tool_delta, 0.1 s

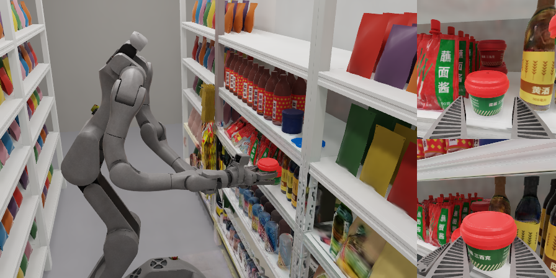R 261 738 1613, 77 16 62, 63 1 -78, 83. L 279 830 1734, 92 15 36, 36 0 -93, 93. Base. Camera 864, 0 34 94, 100 0 0

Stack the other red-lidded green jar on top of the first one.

R500500500500500500477 L499499488500500500501 B500500500
